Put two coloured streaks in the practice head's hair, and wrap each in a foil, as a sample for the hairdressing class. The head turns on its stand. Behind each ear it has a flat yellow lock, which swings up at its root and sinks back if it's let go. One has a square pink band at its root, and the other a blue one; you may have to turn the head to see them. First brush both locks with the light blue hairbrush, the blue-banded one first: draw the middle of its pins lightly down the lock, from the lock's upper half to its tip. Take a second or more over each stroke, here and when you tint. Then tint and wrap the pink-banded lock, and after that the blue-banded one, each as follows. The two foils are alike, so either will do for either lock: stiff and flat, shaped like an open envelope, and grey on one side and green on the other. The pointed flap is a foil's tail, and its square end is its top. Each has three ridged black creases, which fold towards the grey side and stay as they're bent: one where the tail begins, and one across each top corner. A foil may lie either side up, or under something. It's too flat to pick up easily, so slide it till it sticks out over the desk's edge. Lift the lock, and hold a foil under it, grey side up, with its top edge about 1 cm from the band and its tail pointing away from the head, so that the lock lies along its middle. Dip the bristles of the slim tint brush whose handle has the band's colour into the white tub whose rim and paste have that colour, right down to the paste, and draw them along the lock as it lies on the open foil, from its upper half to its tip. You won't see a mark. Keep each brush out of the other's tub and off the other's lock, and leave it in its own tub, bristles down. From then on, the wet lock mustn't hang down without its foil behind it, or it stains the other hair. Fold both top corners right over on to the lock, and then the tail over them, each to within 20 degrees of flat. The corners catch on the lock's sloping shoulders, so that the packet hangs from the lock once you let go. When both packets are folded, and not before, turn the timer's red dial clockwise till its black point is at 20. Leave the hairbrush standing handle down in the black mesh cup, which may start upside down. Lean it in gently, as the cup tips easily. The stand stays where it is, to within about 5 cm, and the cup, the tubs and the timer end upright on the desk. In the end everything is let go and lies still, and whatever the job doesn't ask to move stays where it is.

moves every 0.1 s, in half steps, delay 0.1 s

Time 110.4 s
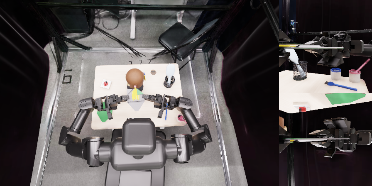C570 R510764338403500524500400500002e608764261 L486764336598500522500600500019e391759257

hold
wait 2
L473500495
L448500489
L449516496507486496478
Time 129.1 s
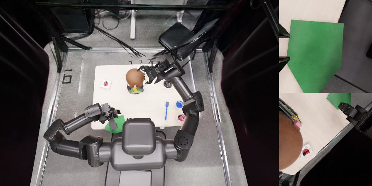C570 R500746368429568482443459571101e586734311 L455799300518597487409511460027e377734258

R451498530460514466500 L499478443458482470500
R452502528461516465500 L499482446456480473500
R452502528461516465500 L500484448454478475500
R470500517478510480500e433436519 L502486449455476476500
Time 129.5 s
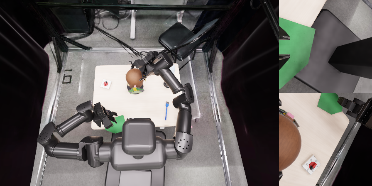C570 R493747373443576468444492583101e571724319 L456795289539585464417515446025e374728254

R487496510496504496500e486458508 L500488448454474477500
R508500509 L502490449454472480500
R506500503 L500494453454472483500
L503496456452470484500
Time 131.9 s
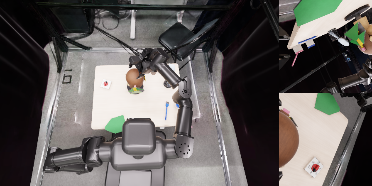C570 R490747374446577466447500585101e566709322 L462800264576493564523410463025e378738227

L504522510481450480500
L504524513484450477500
L504524516485450478500
Re500486500 L501526518488450478500
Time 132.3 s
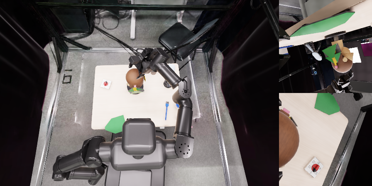C570 R490747374446577466447500585101e566709322 L462806266547495588518403485025e388749215

Re500486500 L501526518488450476500
R506500503 L499526520489450477500
R504500502 L499526520489450477500e582530439
L498516513493472487500e551512461
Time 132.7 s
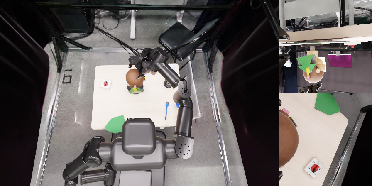C570 R490747374446577466446500584101e566708322 L463812270511499599503400498025e401757205

L494504503499492499500
L496500501
hold
hold
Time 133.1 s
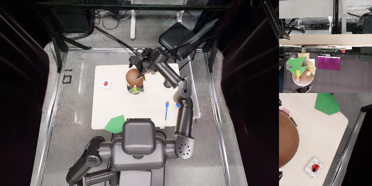C570 R490747374446577466446500584101e566708322 L463813270503500600500400500025e407759200

R500508500
R500518500
R501528501
R501528501
R501528501
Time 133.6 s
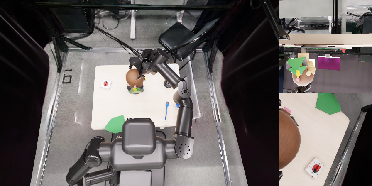C570 R490751374446577466446500584101e566709322 L463813271503500600500400500025e407759200

R500528500
R500522500
R500514500
R501512499
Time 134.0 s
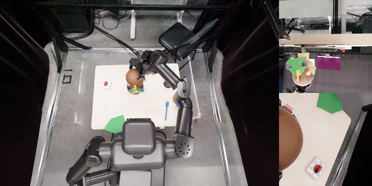C570 R490754375445576466446499584102e566711321 L463813271503500600500400500025e407759200

R503512500
R503512500
R503512500
R503514500
R503514500
R501514504497518497500
R498514507497534497500
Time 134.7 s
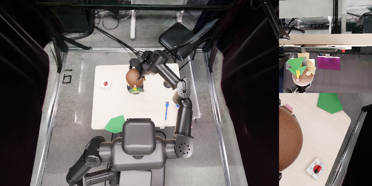C570 R489754375443576468451500587104e568711321 L463813271503500600500400500025e407759200

R500512506500540497500
R498510504501538499500
R500510503501538499500
R498510504500538497506
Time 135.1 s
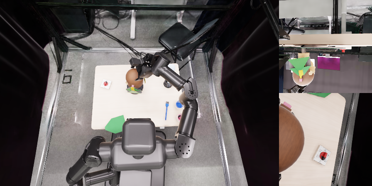C570 R489755377437576484475500597105e577710320 L463813271503500600500400500025e407759200

R501512504500538497500
R500512506500538500500
R503512506499538499500
R503512506500538497500
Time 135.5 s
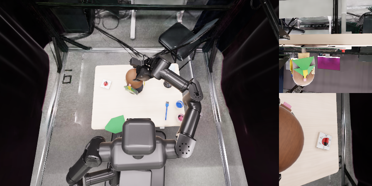C570 R489755378435576502504500600105e582711318 L463813271503500600500400500025e407759200

R505514506500540497500e503538497
R505514506499540499500e496548498
R504514504497540500500
R505514506497540500500
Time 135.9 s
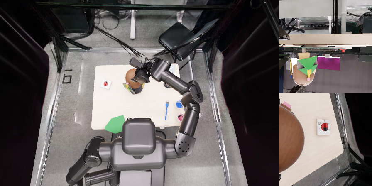C570 R489755380439576521532500595105e582717318 L463813271503500600500400500025e407759200

R505514506497538500500
R507516507497538500500
R508516506497540500500
R508516506497542500500e476542495
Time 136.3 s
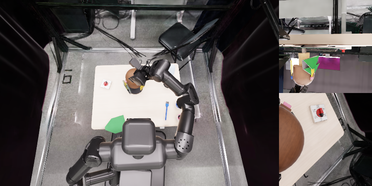C570 R489755381447576538558499582105e577726317 L463813271503500600500400500025e407759200

R508518506496540501500e486530494
R511520506494538500500
R511520506496540498500
R511520506496540498500
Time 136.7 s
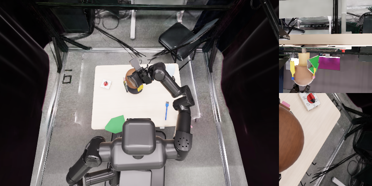C570 R491755383460576552579500562105e573733316 L463813271503500600500400500025e407759200

R511520503496540498500e500520492
R513522502496540498500e504514493
R514522500499540496500
R514522500499540496500
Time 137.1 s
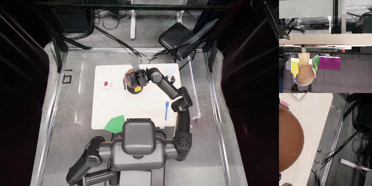C570 R492755384476576560593501536105e572736315 L463813271503500600500400500025e407759200

R510522499497522497500e504500499
R507522499497506497500e521482505
R507522499
R507522499
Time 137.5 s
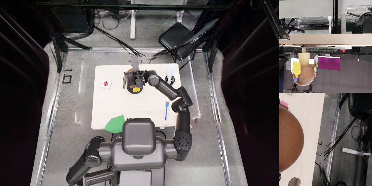C570 R493755384484576563597502523105e572736315 L463813271503500600500400500025e407759200

R507498499
R507474499
R504454502
R500442506e511442517
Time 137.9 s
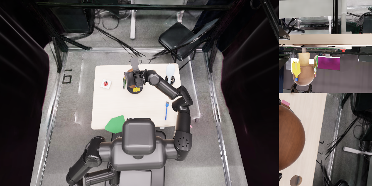C570 R494751384486577562597500523102e572733316 L463813271503500600500400500025e407759200

R498462504e512454513
R507484507
R500502500
hold
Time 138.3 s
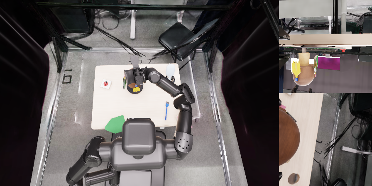C570 R494746384485577562597500523101e573727318 L463813271503500600500400500025e407759201

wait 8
L495500521
L493498542
L494494544
L498494530
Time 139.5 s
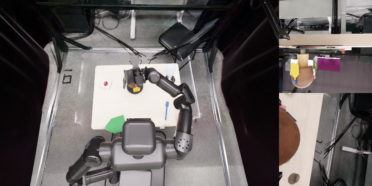C570 R494747384486577562597500523101e573727318 L462813276503501600500400501025e406760203

L499496523
L501498524
L501498516501498499475
L501496507501498499475
